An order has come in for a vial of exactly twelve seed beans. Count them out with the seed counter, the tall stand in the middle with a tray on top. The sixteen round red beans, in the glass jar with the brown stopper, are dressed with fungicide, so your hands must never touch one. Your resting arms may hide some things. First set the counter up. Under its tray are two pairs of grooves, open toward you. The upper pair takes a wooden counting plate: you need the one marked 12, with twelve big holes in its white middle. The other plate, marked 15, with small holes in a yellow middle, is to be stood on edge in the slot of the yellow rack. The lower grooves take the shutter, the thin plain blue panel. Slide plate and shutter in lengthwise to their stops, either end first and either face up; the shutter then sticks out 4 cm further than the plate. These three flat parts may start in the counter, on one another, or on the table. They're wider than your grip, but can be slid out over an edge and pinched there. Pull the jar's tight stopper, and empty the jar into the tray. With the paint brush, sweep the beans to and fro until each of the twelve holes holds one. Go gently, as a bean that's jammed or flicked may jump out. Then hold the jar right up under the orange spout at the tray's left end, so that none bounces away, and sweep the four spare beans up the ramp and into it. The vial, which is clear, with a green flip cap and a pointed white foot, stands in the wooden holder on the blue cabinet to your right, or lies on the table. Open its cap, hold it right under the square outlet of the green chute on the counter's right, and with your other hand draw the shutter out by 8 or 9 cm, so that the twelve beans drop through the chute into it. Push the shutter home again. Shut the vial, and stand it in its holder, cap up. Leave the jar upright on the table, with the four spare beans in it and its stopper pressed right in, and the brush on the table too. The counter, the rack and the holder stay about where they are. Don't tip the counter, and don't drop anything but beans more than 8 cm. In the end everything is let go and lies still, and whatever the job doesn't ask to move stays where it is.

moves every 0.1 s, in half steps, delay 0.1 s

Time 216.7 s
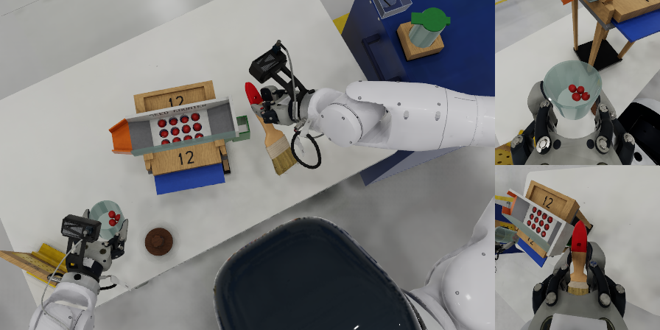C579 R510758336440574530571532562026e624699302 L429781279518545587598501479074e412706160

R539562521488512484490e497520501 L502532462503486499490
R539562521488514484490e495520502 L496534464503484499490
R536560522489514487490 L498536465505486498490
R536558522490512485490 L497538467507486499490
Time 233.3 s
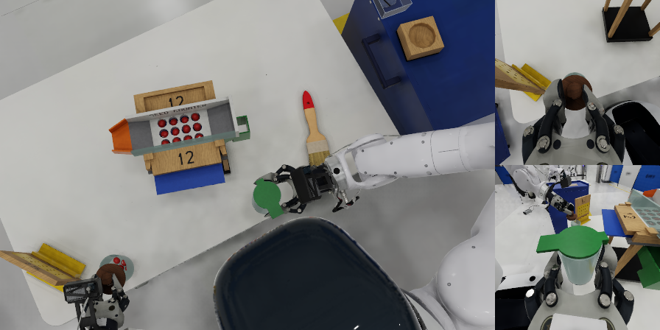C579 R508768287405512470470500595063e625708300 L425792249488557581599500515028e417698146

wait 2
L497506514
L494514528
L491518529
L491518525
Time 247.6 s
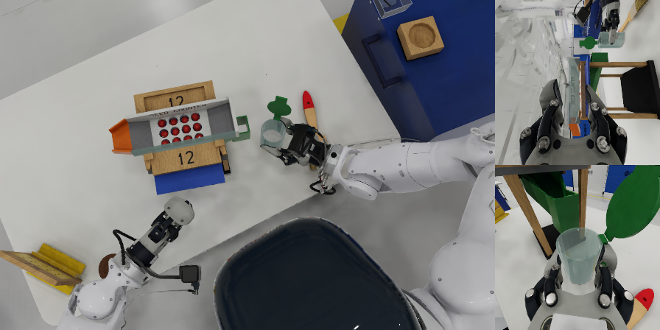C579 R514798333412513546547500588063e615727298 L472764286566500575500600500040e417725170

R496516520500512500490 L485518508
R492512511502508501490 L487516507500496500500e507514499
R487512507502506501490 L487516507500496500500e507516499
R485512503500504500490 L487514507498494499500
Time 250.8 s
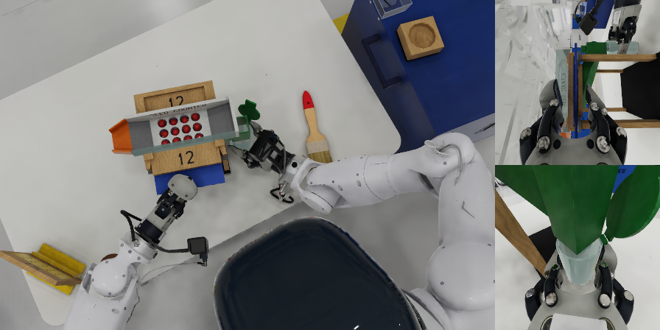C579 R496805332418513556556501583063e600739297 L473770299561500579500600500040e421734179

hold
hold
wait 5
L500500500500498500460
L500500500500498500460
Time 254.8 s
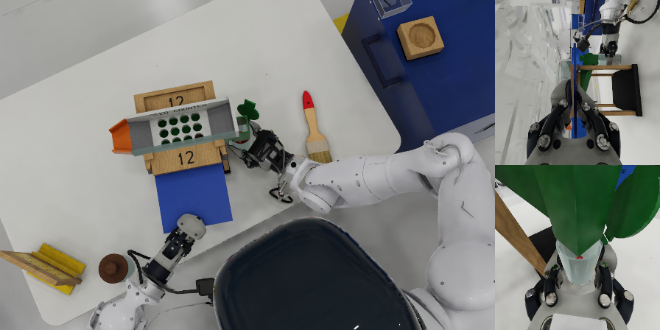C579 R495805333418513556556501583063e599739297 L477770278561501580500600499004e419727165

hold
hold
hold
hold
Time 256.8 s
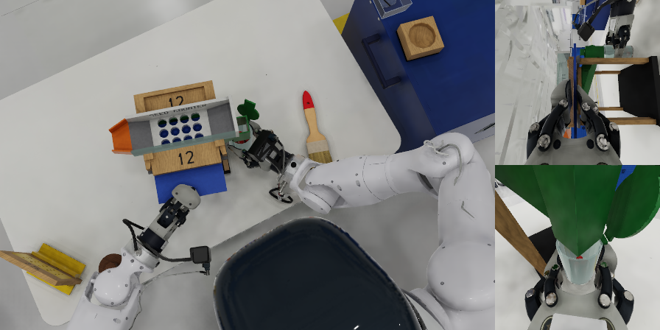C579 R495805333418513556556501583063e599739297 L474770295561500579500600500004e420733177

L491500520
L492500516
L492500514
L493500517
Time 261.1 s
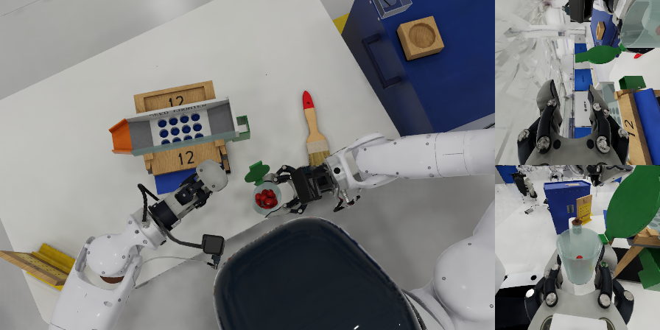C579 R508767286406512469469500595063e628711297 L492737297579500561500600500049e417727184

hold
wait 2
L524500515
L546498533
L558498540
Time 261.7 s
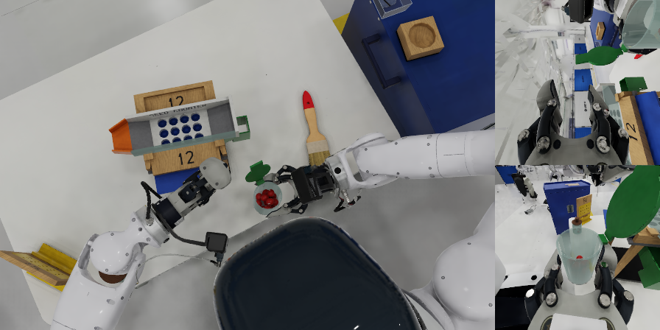C579 R509768286406512469469501595063e628711296 L496737300579501561499600500049e418728187

L558500540
L550494517
L540486494
L531488471
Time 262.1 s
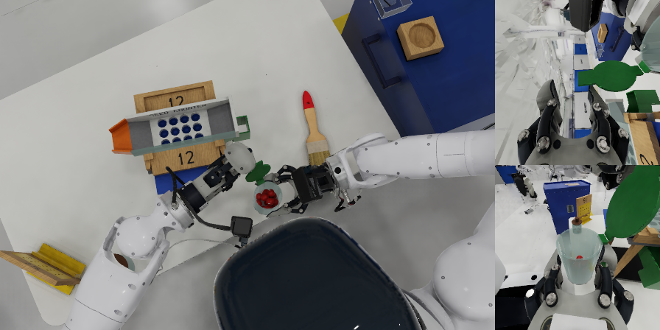C579 R509768286406512469469501595063e628711296 L506735304579501561499600500049e420731193

L527494458
L524506451
L524512451
L525518452
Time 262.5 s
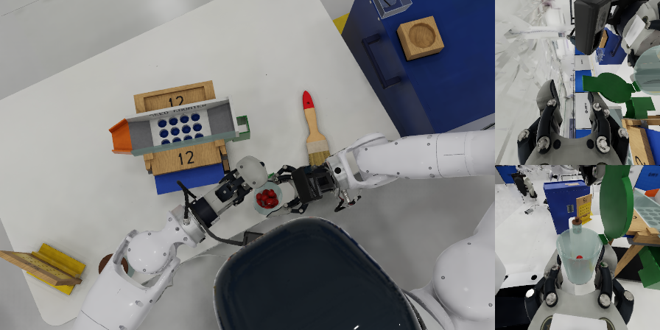C579 R509768286406512469469501595063e628711296 L511735296579501561499600500049e420731189

L524522454e506514467
L521532461e509518471
L514538469
L509540480
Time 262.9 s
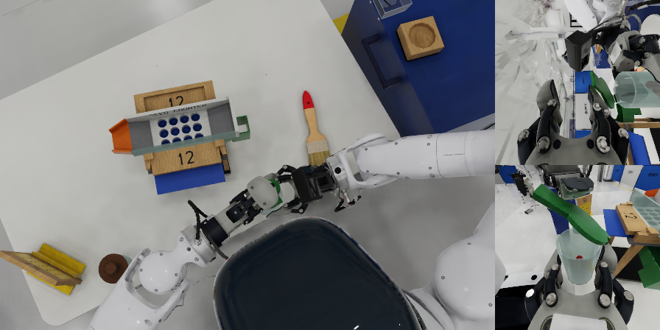C579 R509768286406512469469501595063e628711296 L515740288579500561499600501049e421734184

L505538487
L500536496
L501534498
L501522498
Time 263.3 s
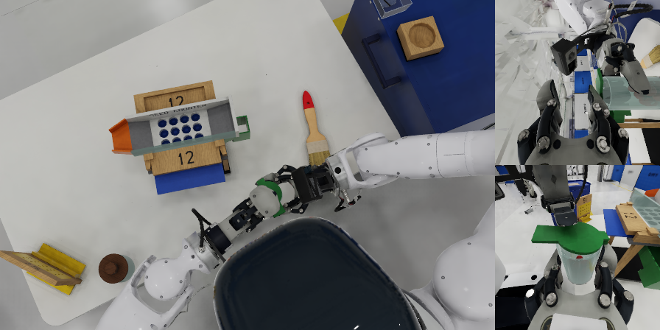C579 R509768286406512469469501595063e628711296 L516747287579500561499600500049e421735182

L501510498
L484470487
L468436474
L474446484
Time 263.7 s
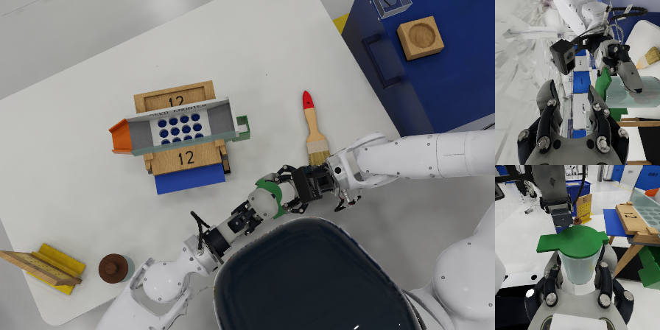C579 R509768286406513469469501595063e628711296 L513742284579501561500600499049e421733181

L491480495
hold
hold
R513496527500510500490 L479498484
R526492553500520500490 L460494469
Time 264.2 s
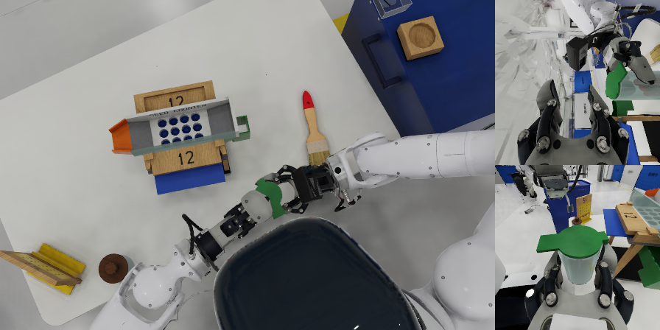C579 R510767288405512471471501596063e630710295 L511739282579500561500600500049e418729176

R535490566501526498490 L449496464
R534490564500526500490 L450496462
R533490565500526500490 L450496462
R535490566500526500490 L451496465
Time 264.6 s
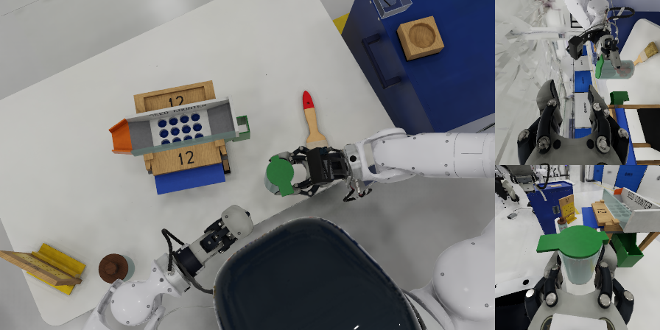C579 R516765302401512489489501599063e635707291 L501738274579500561500600500049e416721167

R536490564501526498490 L451496465
R534490564501526498490 L449496464
R534490564500526500490 L471498478
R535490566500526500490 L489502494
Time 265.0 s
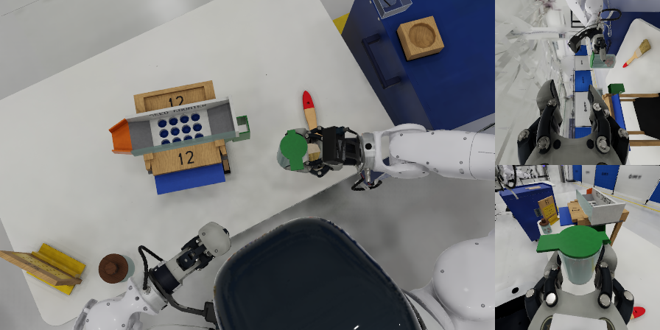C579 R523763315401513508508501600063e640703287 L492737268579501561499600500049e415714160

R535490566500526500490
R535490566501528498490
R535488566501528498490
R534488564500526500490
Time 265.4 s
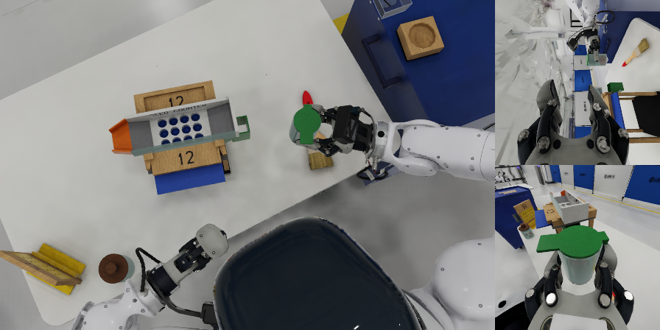C579 R531761328405513527528502596063e642701284 L492737268579501561499600500049e415713159

R536488564502524501490
R538490565503526499490
R539490566501528498490
R539490562501528498490
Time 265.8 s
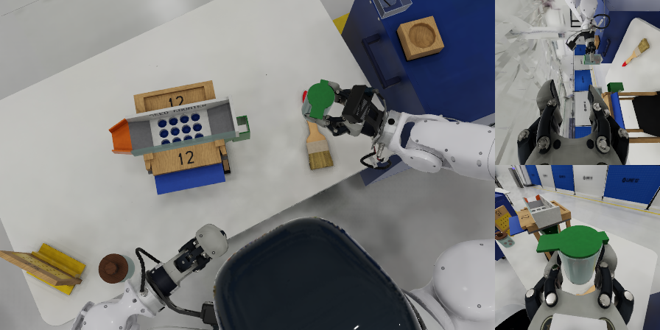C579 R538759342412513545546502589063e644700282 L492737268579501561499600500049e415713159

R543490559501528498490
R545492556500528500490
R550492554500528500490
R551492552500528500490
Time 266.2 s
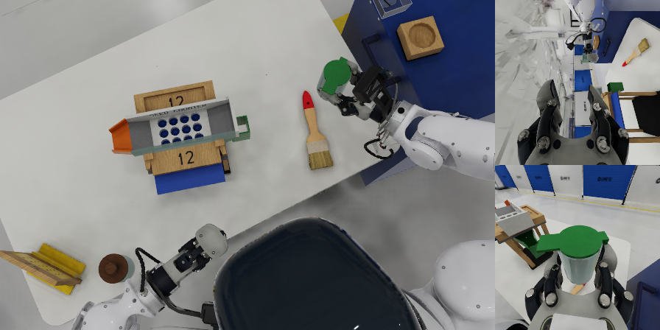C579 R548757353423513562563502578063e645698280 L492737268579501561499600500049e415713159

R555492550503530499490
R556492548503530499490
R558494545500530500490
R560494541500530500490
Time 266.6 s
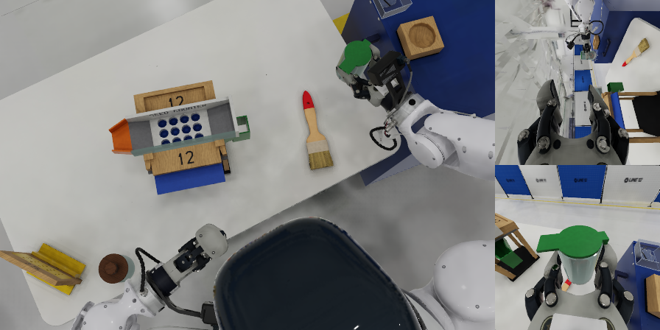C579 R560756363439513578579501562063e646698279 L492737268579501561499600500049e415713159

R562496537500530500490
R563496536500530500490
R565498535500530500490
R566498533501530498490
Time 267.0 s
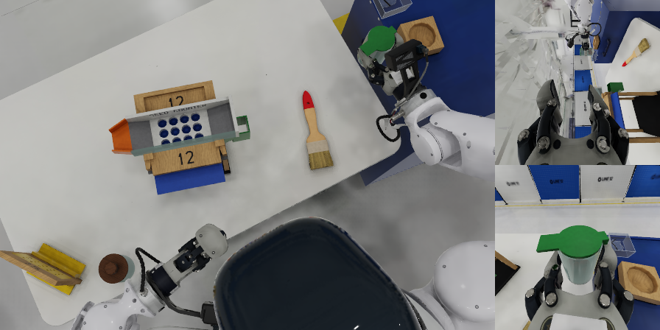C579 R572755371458513590590502543063e646697278 L492737268579501561499600500049e415713159

R568498534501532498490
R565498535500532500490
R564500534500530500490
R564498534503528499490
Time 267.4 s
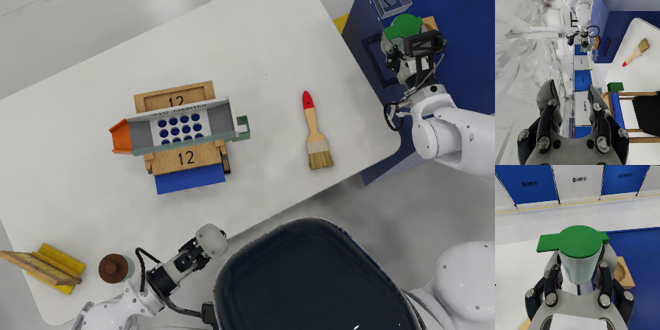C579 R587755378480514597598502520063e646697279 L492737268579501561499600500049e415713159

R536498522503516499490
R529502518500514500490
R537506520500518500490
R541504522501518498490
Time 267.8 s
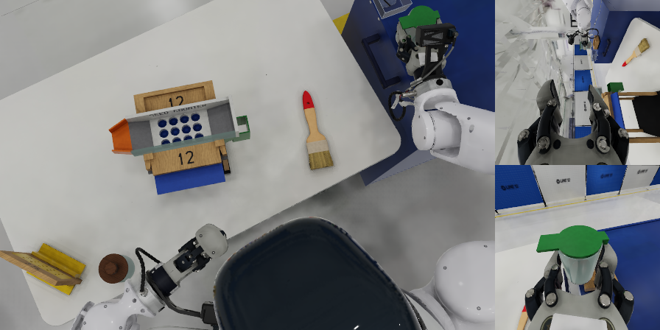C579 R595756382493513599600502506063e645698280 L492737268579501561499600500049e415713159

R520502513501508498490
R517502511501506498490
R519504510500508500490
R521506511500510500490
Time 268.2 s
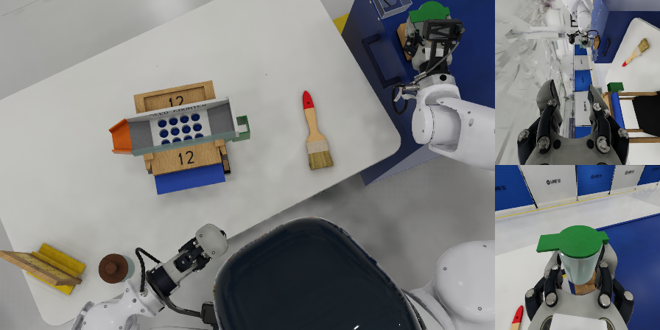C579 R600757384500513599600502500063e644699281 L492737268579501561499600500049e415713159

R516504508501508498490
R511502508
R512502507500504500490
R514504508500506500490
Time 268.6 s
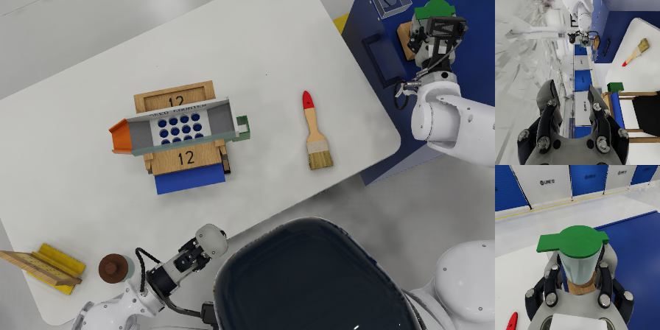C579 R603757386505513599600501495063e644699282 L492737268579501561499600500049e415713159

R511504508500506500490
R508502506
R504500502
hold
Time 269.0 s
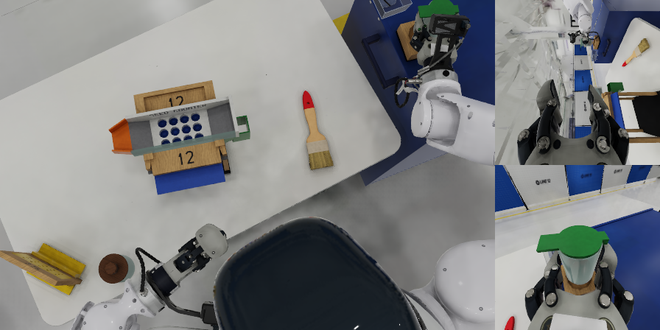C579 R605758387507513599600502493063e643700283 L492737268579501561499600500049e415713159

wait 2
R499508502
R497516501
R498526499
R499528497
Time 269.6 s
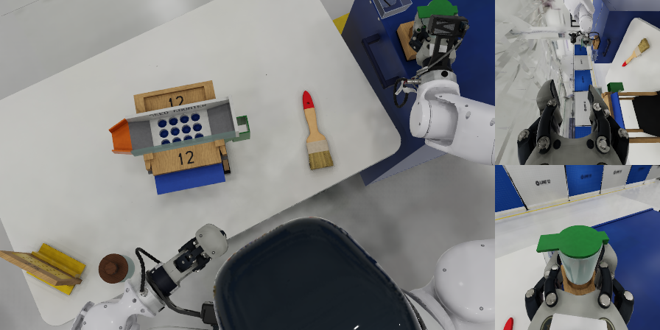C579 R604760387507513599600502492063e642701284 L492737268579501561499600500049e415713159

R501520498
R498518499
R500516500
R500518500
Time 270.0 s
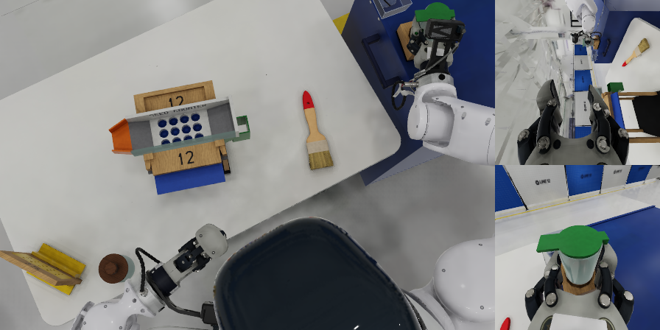C579 R604764387507513599600502493063e641702286 L492737268579501561499600500049e415713159

R500516500
R500518500
R501522498
R500520496
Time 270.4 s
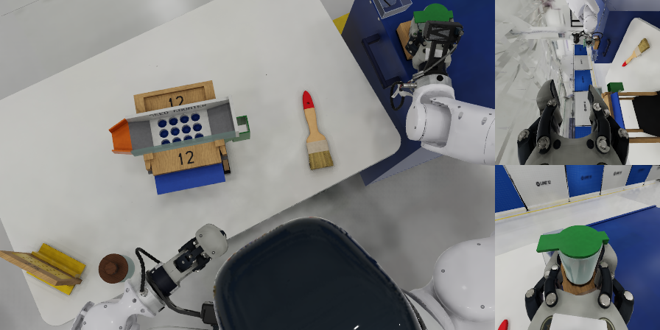C579 R604765387507512599600502492063e640703287 L492737268579501561499600500049e415713159

R500514496
R500504500
R500504500
R500504500
R500504500
hold
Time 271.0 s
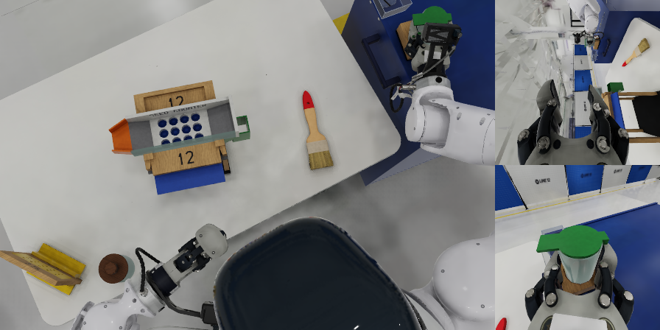C579 R604767387507513599600501492063e640703287 L492737268579501561499600500049e415713159

hold
hold
R498502499500500500523
R500500500500500500523
R501500498500500500520
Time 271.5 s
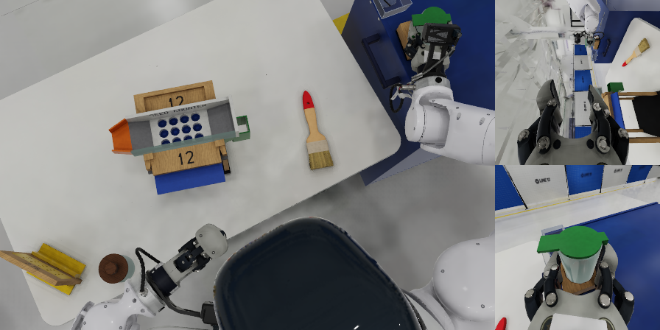C579 R604767387507513599600501493081e640703287 L492737268579501561499600500049e415713159

R501500498500500500505
hold
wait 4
R498496474
R497490446
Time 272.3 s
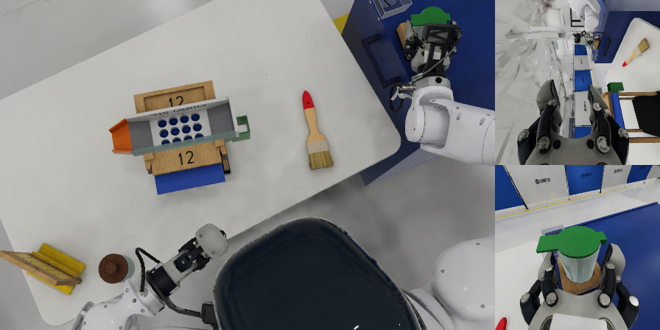C579 R604766385507512599600502493085e640703286 L492737268579501561499600500049e415713159

R496492435
R497492442
R497496460
R498470461
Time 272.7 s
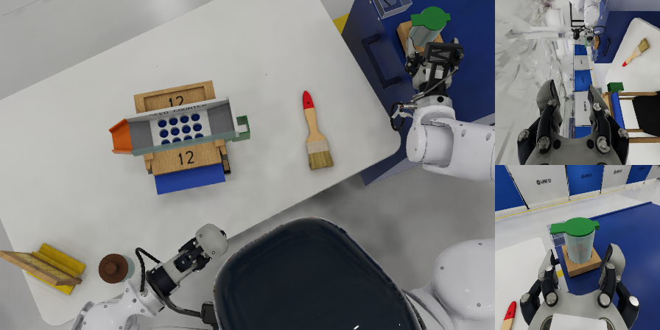C579 R603765374507513599600502493085e644700281 L492737268579501561499600500049e415713159

R498444453
R497456471
R498482492
hold
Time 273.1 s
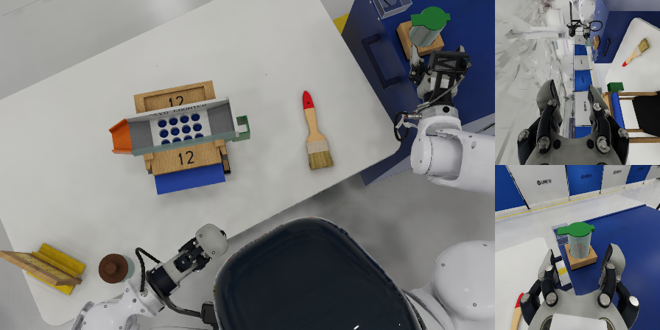C579 R603758368507513599600502493085e647696277 L492737268579501561499600500049e415713159

hold
hold
hold
hold
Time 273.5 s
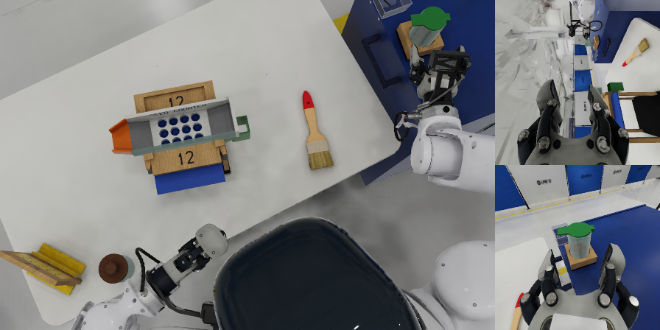C579 R603758368507513599600501493085e647696277 L492737268579501561499600500049e415713159

hold
hold
hold
hold
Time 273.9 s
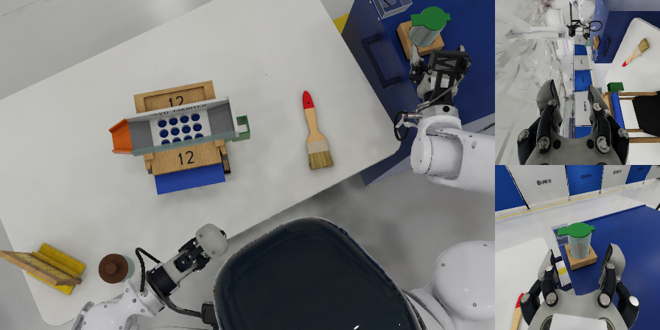C579 R603758368507513599600501493085e647696277 L492737268579501561499600500049e415713159

hold
hold
hold
hold
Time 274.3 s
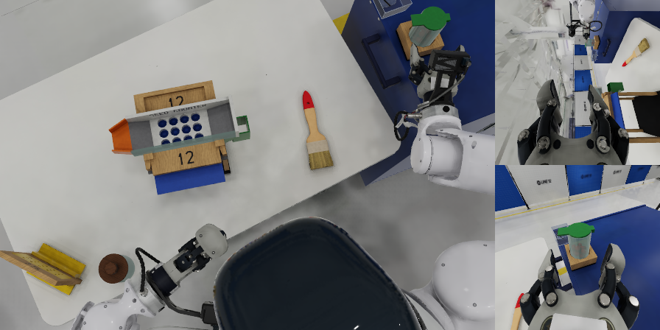C579 R603758368507513599600501493085e647696277 L492737268579501561499600500049e415713159

done
